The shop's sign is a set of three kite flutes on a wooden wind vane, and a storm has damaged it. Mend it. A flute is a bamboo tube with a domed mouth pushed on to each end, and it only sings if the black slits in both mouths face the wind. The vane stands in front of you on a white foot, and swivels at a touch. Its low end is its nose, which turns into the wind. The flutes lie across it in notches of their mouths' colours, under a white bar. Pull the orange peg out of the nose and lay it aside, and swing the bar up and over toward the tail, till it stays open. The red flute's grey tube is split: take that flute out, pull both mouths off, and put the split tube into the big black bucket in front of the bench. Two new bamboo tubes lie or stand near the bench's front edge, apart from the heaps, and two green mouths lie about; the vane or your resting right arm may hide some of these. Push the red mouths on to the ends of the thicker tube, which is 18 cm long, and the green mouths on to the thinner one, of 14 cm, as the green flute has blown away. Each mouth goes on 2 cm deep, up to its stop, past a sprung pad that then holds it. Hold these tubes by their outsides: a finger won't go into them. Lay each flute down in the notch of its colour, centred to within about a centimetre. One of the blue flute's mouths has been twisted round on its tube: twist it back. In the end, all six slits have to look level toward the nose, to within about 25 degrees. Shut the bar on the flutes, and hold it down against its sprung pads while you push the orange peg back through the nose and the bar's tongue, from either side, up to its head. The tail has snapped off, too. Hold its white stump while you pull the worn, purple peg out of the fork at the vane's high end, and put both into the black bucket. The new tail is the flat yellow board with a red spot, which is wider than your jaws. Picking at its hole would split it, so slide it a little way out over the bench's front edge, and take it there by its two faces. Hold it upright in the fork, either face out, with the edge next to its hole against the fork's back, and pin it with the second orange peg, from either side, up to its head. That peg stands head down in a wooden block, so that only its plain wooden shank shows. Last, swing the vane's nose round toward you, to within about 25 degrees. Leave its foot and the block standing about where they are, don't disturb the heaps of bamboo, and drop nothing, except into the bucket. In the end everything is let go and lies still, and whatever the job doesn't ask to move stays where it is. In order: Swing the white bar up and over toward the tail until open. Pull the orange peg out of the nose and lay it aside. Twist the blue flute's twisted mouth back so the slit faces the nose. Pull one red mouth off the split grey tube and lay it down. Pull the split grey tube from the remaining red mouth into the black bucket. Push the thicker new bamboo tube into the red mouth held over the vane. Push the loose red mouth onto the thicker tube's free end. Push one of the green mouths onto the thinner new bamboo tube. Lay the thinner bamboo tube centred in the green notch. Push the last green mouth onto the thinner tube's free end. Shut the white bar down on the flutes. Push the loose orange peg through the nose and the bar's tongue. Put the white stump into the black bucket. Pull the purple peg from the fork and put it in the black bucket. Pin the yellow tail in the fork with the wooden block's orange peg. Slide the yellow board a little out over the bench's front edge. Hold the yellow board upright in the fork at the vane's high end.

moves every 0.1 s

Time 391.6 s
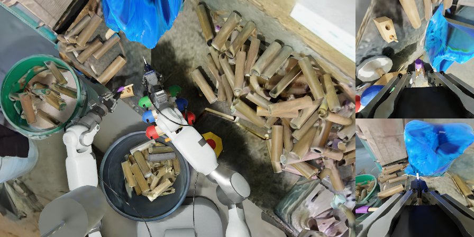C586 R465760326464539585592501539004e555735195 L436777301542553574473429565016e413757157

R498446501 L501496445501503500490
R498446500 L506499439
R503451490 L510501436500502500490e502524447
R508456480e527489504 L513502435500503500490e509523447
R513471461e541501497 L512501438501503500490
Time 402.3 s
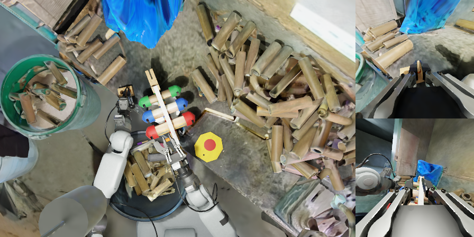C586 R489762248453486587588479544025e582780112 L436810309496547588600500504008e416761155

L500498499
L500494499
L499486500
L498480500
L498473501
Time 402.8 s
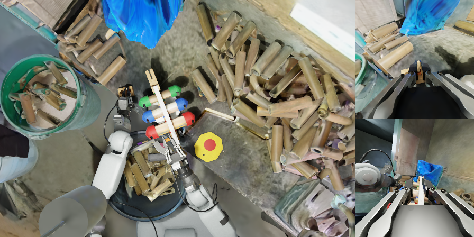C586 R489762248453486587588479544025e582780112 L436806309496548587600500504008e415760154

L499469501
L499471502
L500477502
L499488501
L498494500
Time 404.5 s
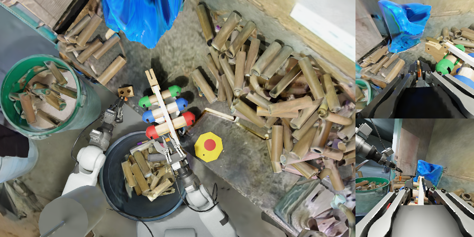C586 R489762248453486587588479544025e582780112 L440769291528541587595502469008e389745139

L543474458505521501493
L547479458505520500493
L549483459506519500493
L548486459507519500493
L546490464507517499493
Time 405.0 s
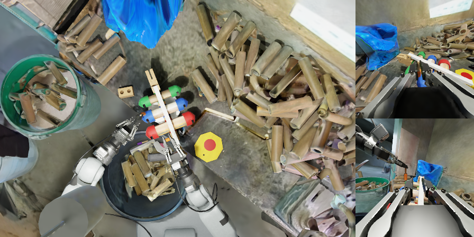C586 R489762248453486587588479544025e582780112 L465757271558532575578508437008e381737131

L542495469506515499493
L537499475504512499493
L533501480504510499493
L525501485503508499493
L517502489502505500493
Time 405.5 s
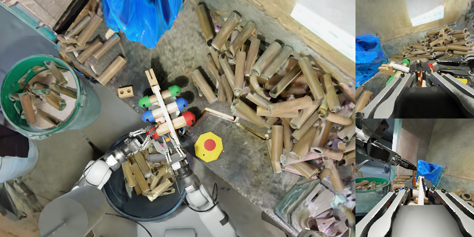C586 R489762248453486587588479544025e582780112 L482756260573525564563513423008e382738132

L508501495e504507500
L505500498e504506499
hold
hold
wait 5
R498501503
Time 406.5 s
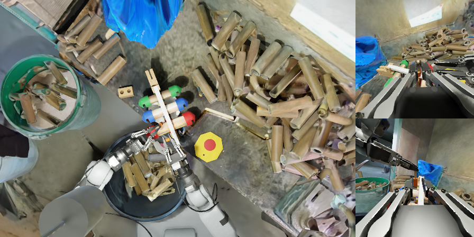C586 R489762248453486587588479544025e581780112 L484756259573525563562514423008e383740131

R496501506501499500500
R492501512e502500520
R489502517502500501500e501500526
R488500517
R488502517
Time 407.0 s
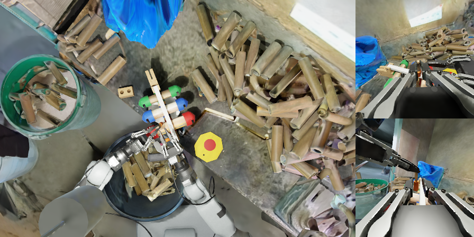C586 R484761254453483587588479543025e581780121 L484756259573525563562514423008e383740131

R490499516
R491499515e503497524
R494500510e508496522
R495500507
R497501503
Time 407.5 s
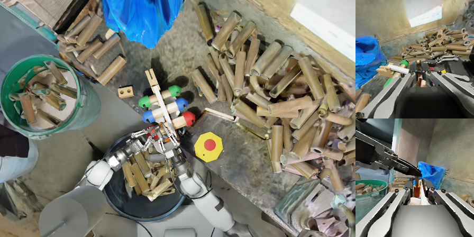C586 R481760260453483587588479543025e580780129 L484756259573525563562514423008e383740131

R499502501
R499501500500499500475
R499501500500499500475
R499501500500500500485
R500501501500500500493
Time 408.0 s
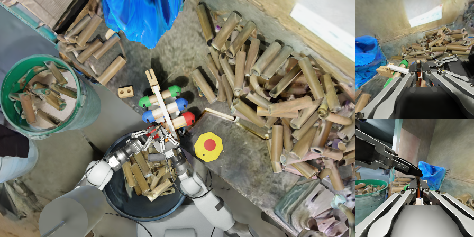C586 R481761260452483586587479544008e580780129 L484756259573525563562514423008e383740131

R500501501500500500493
R500501500500500500493
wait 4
L500500500500500500514
L500500500500500500513
L500500500500500500511
hold
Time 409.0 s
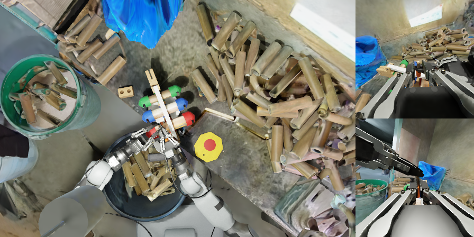C586 R481761260452483586587479544008e580780129 L484756259573525563562514423020e383740131

hold
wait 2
L496497497
L493495494
L487491490498499498500
Re509496509 L484488487496498496500
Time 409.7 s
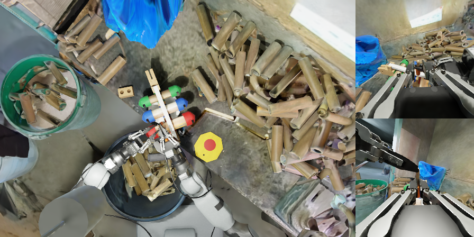C586 R481761260452483586587479544008e580780129 L482754257573524563563512423020e381738129

Re511496510 L485492488488493490510
R499499500500499500493 L489496490480488484510
R501500501494500508493 L494502491473484478512
R504500503489500515493 L496504494470482474507
R505499504482500524493e492502496 L500504495471481472500
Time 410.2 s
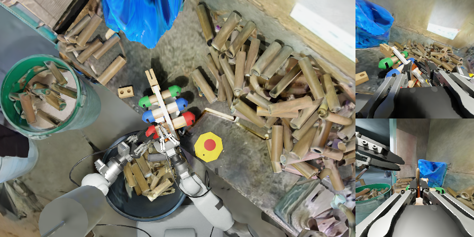C586 R482761261454487588589499546008e579780129 L475753253564527572574454451034e381739120

R507500506477501531493e490503495 L501504497471480471500e518531486
R506497505477502534493 L503504498472480469500e525537488
R506499505477502535493 L503502501474480468500
R508500506477504536493e479504493 L503502502476479468500
R509500506477505536493e480502497 L503502503477479467500
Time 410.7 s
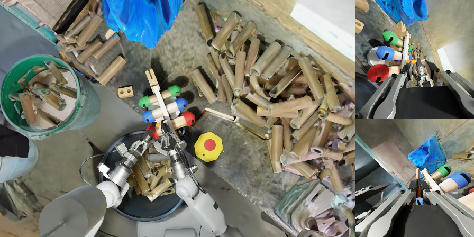C586 R485761263462499592572563530008e569782124 L475756254552530580544410505034e392754115

R505498505478506536493 L505503502478480467500
R505498505478507537493 L503503503480480469500
R505500505480508535493e486500507 L503500502486486477500e539528498
R506500505482508532493e503499520 L504499501491491484500e530520498
R499498503488505522493 L500499501496495492500
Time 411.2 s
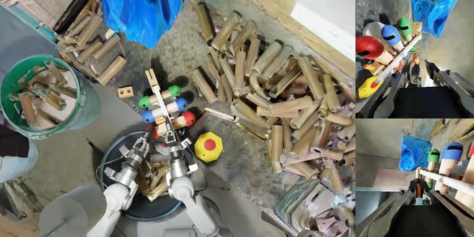C586 R490761267472515595514598489008e558782124 L476758255542532585491408539034e411770115

R496497501492503514493
R495500499495500508493e507499510
R495499499e510500508
R495501498
R494502498
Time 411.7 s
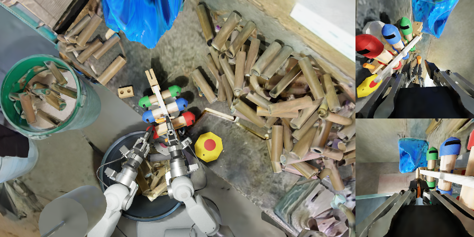C586 R490760268473517595503599483008e558782127 L476758255542532585490409539034e412770115

R495502498
R497502499
R498501499
hold
hold
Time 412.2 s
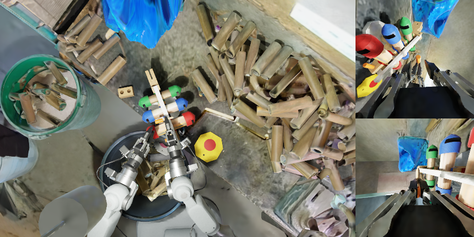C586 R489761267471518594504598483008e558782127 L476758255542532585490409539034e412770115

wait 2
L501500502
L503501505
L506503510500498500500
L508505513
L510505515499498500500
L509506517499497500500
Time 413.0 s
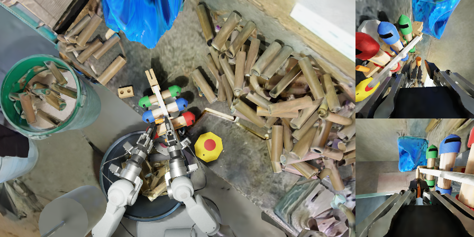C586 R489761267471518594504598483008e558782127 L479760260539532586489409539034e415772120

L510505516499498500500
L510505514499498500500
L506503511
L505503507
L501502504
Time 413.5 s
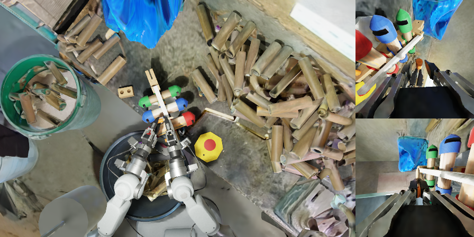C586 R489761267471518594504598483008e558782127 L482761265537533587488409540034e419773125

L501500502
L500500501500499501466
L500500501500499501466
L501500501500500500477
L502500500500500499485
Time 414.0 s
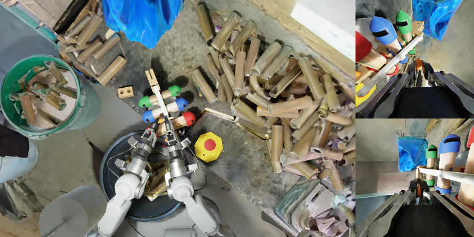C586 R489761267472518594504598483008e558782127 L482761265536533587488409540016e419773126

L502500500500500500485
L501500500500500500485
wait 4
R500500500500500500521
R500500500500500500521
R500500500500500499517
R500500500500500499505
hold
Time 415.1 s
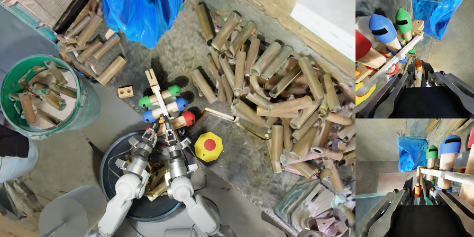C586 R489760267472518594504598483027e559782128 L483762265537533587488409540016e419773126

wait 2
R502500498
R504499496
R509499491e527499504 L498499500
R514500487e537498504 L496498499
R516499486501500500509 L486494497
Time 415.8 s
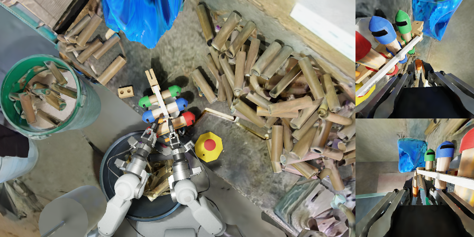C586 R493760263472518594505598483029e568782128 L481761265537533587488409540016e418773126

R515499485501500501509 L477490495499500500490
R517504487500500500515e529496494 L462492502496499499490
R518503489500501500510e531495498 L453495509493498497490
R511500493501500499519 L445503523490496497490
R504500494500500500514 L445509532488495496490
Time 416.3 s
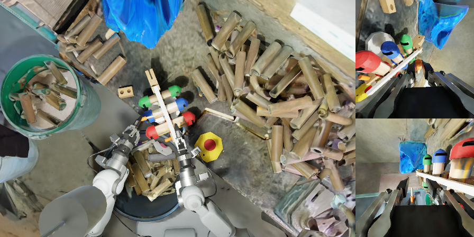C586 R500761258472517594504599484048e579780125 L465760267537541583484414549016e412769127

R503502497499500500522 L455515543489495496490e504492538
R502501499500500500516 L465519551491496497490e511492544
R501501500500500500523 L480523557492497497490
R501502500500500500515 L485525560493498497490
R501502500500500500512e505499503 L491526558493498497490
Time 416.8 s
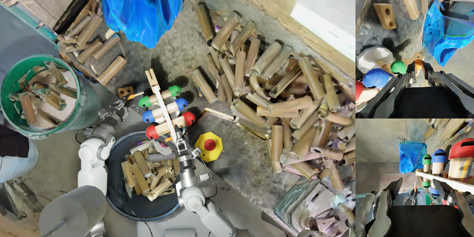C586 R500761258472517594504599483082e579780125 L448771294536552578475425561016e416763150

R501502500500500500505e505499504 L489527554493498498490
L493527540495499499490
L494527527497498499490e515492521
L498522512e511499508
L500516503
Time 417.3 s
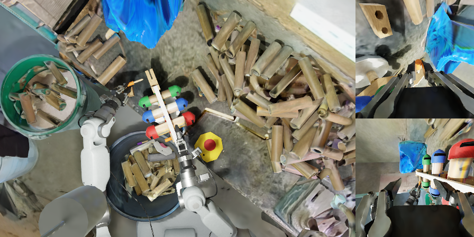C586 R500761258471517594504599484085e580780125 L446782309535556575473429565016e422758163

L499506500
L499503499
hold
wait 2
R501498501500500499500e499500500
R504495503503500496500e499500499
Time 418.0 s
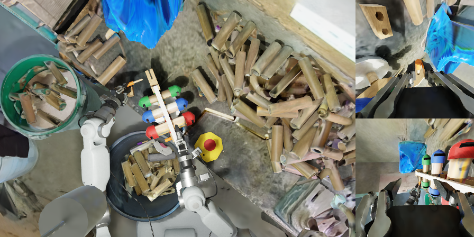C586 R500761258472517594506599484085e581780125 L445783309535555575473429565016e422758163

R507491505507500493500e499500496
R511489507509500490500e499501493
R513492507510499486500e499501490
R513492507512498482500e499501489
R513497506511498479500e499501487
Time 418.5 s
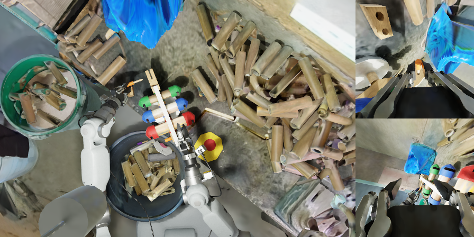C586 R504755261472505596527596503085e581780122 L445783309535555575473429565016e422758163

R512505505510497476500e499501486
R511512503509496474500e499501485
R512524502506496471500e499500484
R513535501503495470500e498500484
R516546499500495470500e498500483
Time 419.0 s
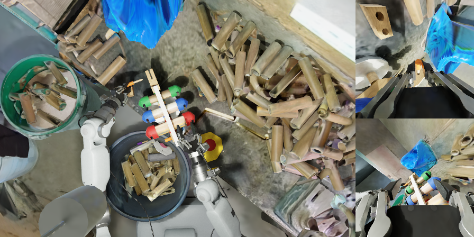C586 R509765262464507593573565523085e581780114 L445783309535555575473429565016e422758163

R521556497496496470500e499499483
R526563494493496470500e499499484
R532565491491496472500e499499484
R537567488489498474500e499499485
R541565486488499477500e499499486
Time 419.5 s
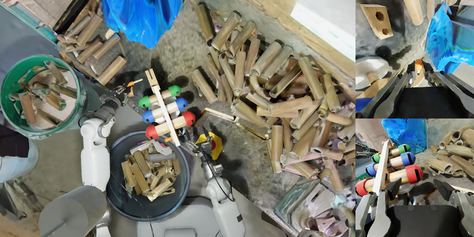C586 R523797258468537587594522525085e581780107 L445783309535555575473429565016e422758163

R540559483488499480500e498499487
R540551483489501483500e499499489
R535541484490501486500e499499491
R527530487492501490500e499499494
R517517492496501495500e499500496
